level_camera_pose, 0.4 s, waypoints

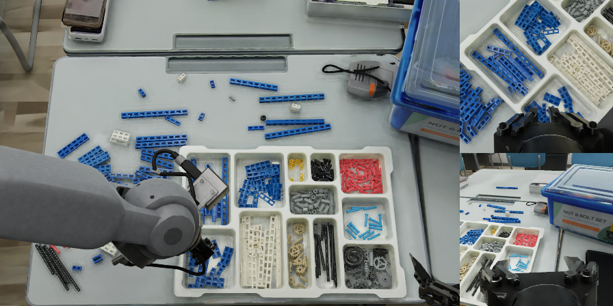R 318 859 193, -23 56 79, 96 2 26, 88. L -50 958 225, 13 98 12, 71 0 -70, 17. Camera 997, 0 93 38, 100 0 0
R579715298477556579596502526088 L487740306513598512571500430017

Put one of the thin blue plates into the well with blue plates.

L479734307519597513553501415018
